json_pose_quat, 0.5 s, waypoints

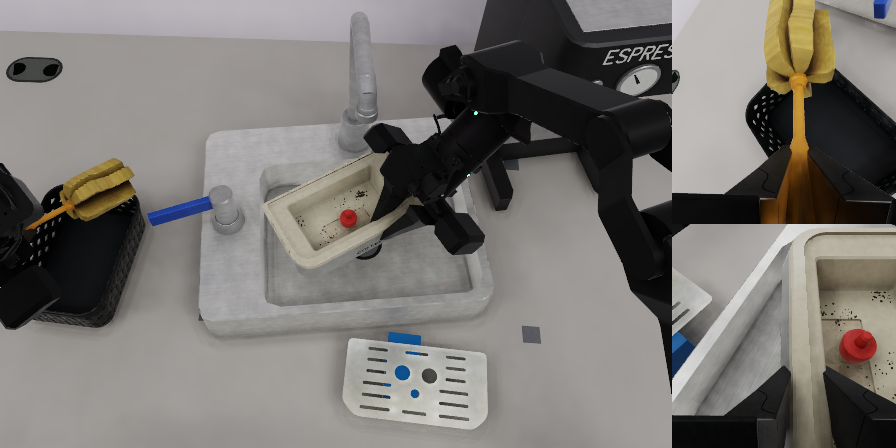R 363 -50 104, -33 60 -73, 84 54 6, 21. L 305 357 168, 62 -6 -78, -63 -62 -46, 12. Camera -4 -6 710, 52 2 -85, 4 -100 0
{"right": {"position": [0.363, -0.050, 0.104], "rotation": [0.311, -0.438, -0.819, -0.201], "gripper": 0.021}, "left": {"position": [0.305, 0.357, 0.168], "rotation": [0.119, -0.846, 0.418, -0.309], "gripper": 0.012}}

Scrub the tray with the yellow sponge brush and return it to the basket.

{"right": {"position": [0.370, -0.060, 0.103], "rotation": [0.314, -0.475, -0.798, -0.196], "gripper": 0.000}, "left": {"position": [0.291, 0.368, 0.135], "rotation": [0.048, -0.922, 0.246, -0.295], "gripper": 0.000}}
